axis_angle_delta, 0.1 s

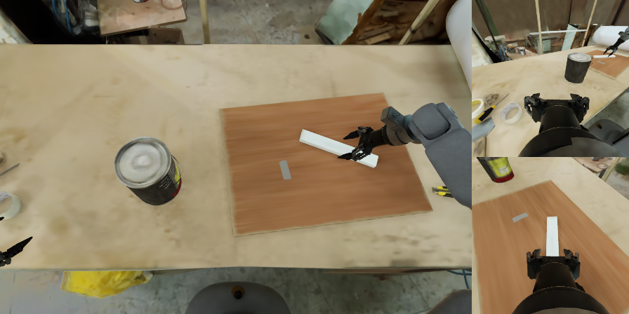R 589 -357 42, 19 46 -87, 92 -39 -1, 77. L 298 579 170, 71 -41 -57, -49 -87 0, 102. Camera 157 22 912, 42 -1 -91, -1 -100 1

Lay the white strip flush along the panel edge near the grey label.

right position: 0.2 0.4 -0.5; rotation: 0.72 -0.58 0.37 0.3; gripper: 7.7
